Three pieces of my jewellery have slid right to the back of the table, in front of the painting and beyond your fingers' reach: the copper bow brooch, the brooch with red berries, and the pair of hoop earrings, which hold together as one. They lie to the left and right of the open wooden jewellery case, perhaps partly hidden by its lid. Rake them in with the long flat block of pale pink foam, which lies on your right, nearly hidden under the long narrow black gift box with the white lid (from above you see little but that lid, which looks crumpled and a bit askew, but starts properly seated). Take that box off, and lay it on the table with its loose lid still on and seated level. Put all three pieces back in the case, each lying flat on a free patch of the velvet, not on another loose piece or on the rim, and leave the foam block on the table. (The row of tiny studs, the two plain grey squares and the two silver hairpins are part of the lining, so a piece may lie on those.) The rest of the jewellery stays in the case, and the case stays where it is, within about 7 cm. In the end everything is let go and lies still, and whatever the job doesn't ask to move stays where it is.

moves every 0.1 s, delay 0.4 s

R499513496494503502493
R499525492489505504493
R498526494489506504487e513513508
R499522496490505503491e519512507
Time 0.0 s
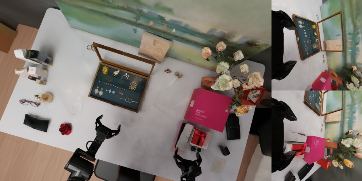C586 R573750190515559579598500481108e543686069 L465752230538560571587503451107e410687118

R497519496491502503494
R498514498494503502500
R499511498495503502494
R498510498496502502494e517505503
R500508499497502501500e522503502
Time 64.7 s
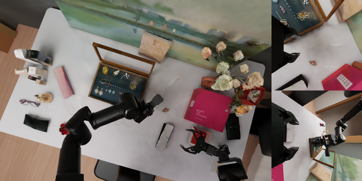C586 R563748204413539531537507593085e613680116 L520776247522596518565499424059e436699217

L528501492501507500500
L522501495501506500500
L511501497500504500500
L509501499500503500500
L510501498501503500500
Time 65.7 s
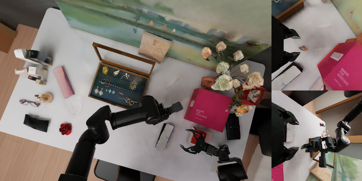C586 R563748204413539531537507593085e613680116 L544777241528595514547500411053e458696219

L506501499500502500500
L507500498
L503500500
hold
hold
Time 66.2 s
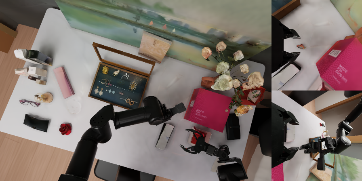C586 R563748204413539531537507593085e613680116 L548777240528595513544499410053e461694220

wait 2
L502512502
L504523503
L503526500500501500495
L503524501501501500495
L501520500500500501493
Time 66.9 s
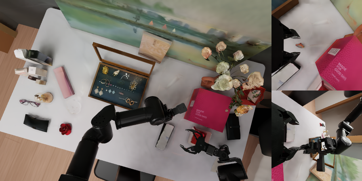C586 R563748204413539531537507593085e613680116 L549778240529595513543499410053e463694220

L500516498500500501495
L499508499500500500460
L499503497499500500460
L500501498499500500466
L500501498500500500474
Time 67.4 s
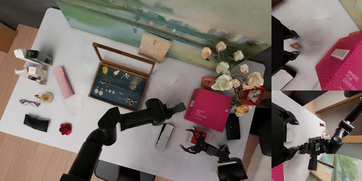C586 R563748204413539531537507593085e613680116 L551789241529595513542500409047e468694218

L500501498500500500474
L500501498500500500474
L499487499
L497473500
L496465505
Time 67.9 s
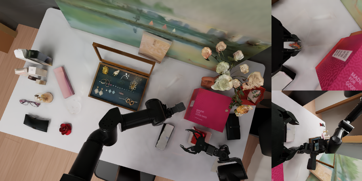C586 R563748204413539531537507593085e613680116 L551790241529595514542500409027e468694218

L493464508
L496478507
L501491505
L501497502
L501498502
